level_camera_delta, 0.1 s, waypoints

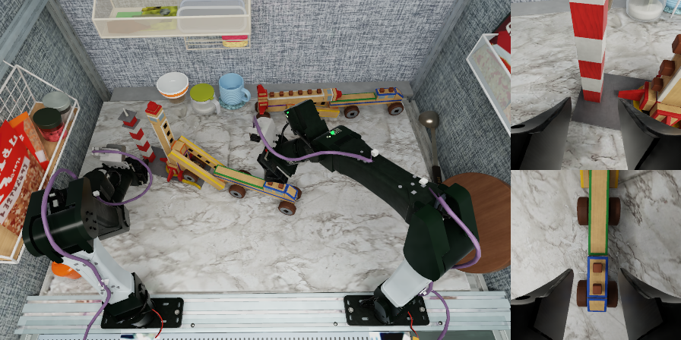R 24 697 443, -68 69 24, 34 1 94, 50. L -376 775 532, 13 9 99, 99 -1 -13, 49. Camera 859, -2 84 54, 100 2 0

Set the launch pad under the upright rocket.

R500503500500501499499 L498490500504500501501
